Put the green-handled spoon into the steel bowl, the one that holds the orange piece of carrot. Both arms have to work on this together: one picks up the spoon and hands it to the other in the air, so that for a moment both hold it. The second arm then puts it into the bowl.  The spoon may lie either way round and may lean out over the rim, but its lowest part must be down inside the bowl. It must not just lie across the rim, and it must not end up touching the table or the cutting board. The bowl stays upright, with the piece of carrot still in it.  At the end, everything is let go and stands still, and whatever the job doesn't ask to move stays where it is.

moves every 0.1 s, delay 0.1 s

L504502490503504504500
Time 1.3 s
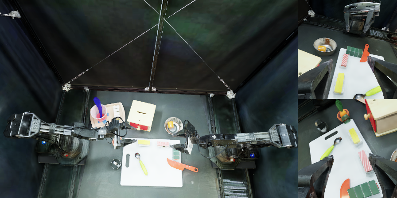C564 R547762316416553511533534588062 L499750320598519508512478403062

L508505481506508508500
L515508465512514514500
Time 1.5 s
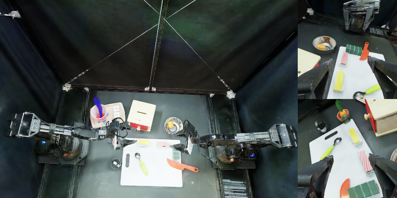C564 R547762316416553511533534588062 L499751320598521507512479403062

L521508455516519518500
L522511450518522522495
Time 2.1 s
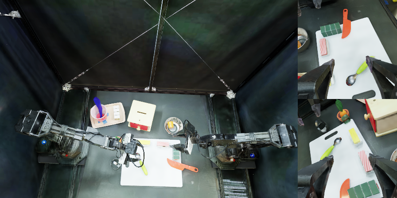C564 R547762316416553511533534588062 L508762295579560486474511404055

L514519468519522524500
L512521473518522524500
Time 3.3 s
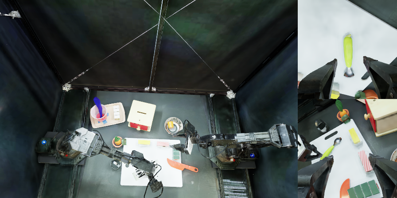C564 R547762316416553511533534588062 L513791280498600502412499452046

L504489499
L504489499
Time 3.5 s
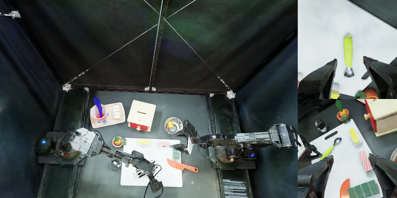C564 R547762316416553511533534588062 L513791280498600502412499453046

L505489499
L503491499
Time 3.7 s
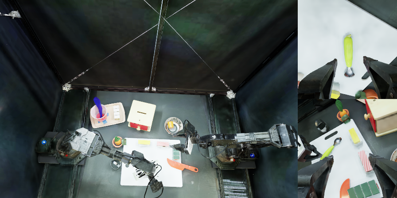C564 R547762316416553511533534588062 L513790279498600502412499453046

L502492499
L501493499
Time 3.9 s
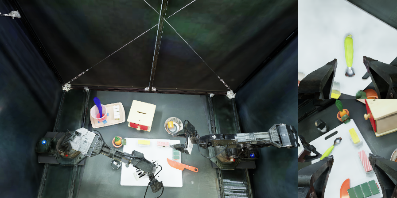C564 R547762316416553511533534588062 L514790279499600501412499453046

L501493499
L501496500
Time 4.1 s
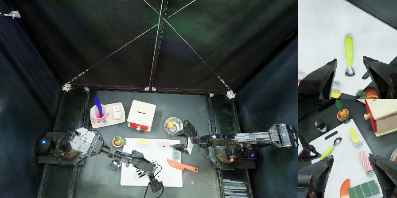C564 R547762316416553511533534588062 L514789279499600501412500453046

L501498500
hold
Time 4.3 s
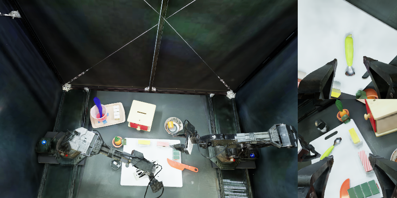C564 R547762316416553511533534588062 L514788279500600501412500453046

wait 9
L500509499
L500519498
